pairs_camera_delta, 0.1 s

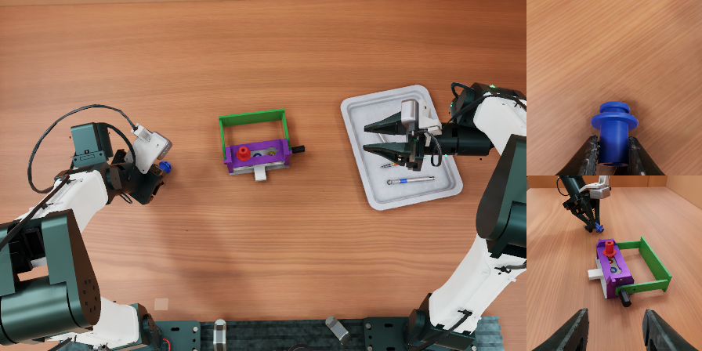R 194 -67 806, -97 -3 26, 12 -94 31, 32. L -219 -6 923, 34 -11 94, 81 54 -23, 16. Camera 892, -2 -33 -95

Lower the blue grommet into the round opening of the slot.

R: position x=+0 y=+0 z=+0 rotation rx=+0.0 ry=-0.1 rz=+0.1 grip=+1 | L: position x=+0 y=-25 z=-41 rotation rx=+2.4 ry=-1.2 rz=+2.2 grip=-16
